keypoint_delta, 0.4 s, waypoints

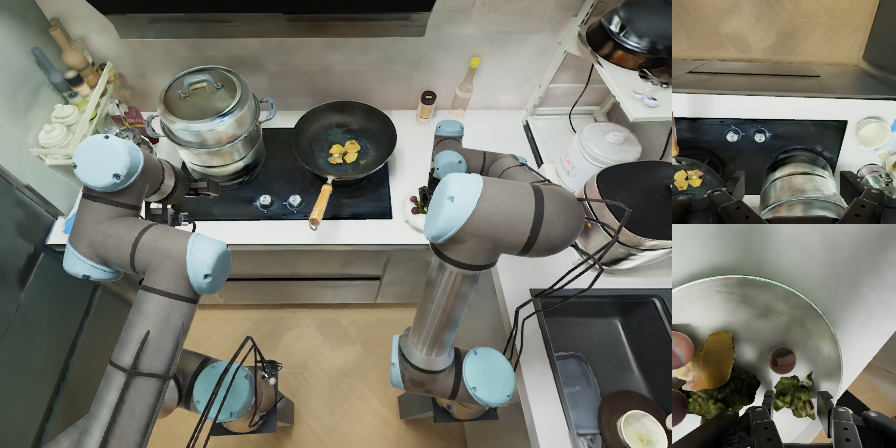R 314 1032 610, 3 93 -36, 64 -30 -70, 44. L -313 655 452, -4 89 46, -100 -2 -5, 88. Camera 1067, 0 87 50, 100 0 0

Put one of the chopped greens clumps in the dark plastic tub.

R500508497497502504503499497
